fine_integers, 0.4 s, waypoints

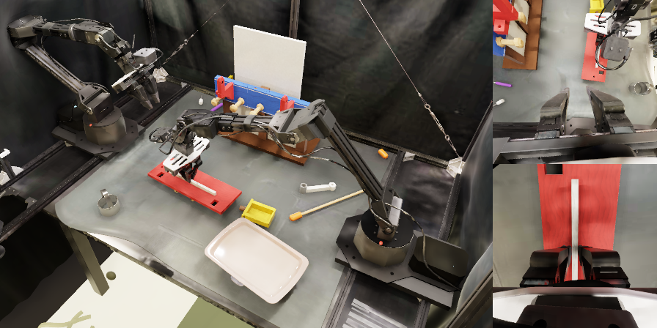R -55 82 52, 2 9 -100, 100 -10 1, 8. L 32 261 207, 5 -57 -82, -99 -11 2, 30. Camera -682 -461 855, 64 36 -68, 49 -87 0
-5538,8209,5214,-22828,-20686,-1181,783,3186,26129,20739,19765,-17688,6108,3007

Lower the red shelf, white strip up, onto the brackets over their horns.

3393,5726,19944,-20989,-19304,-2565,0,803,26545,22746,19088,-18903,5620,3080
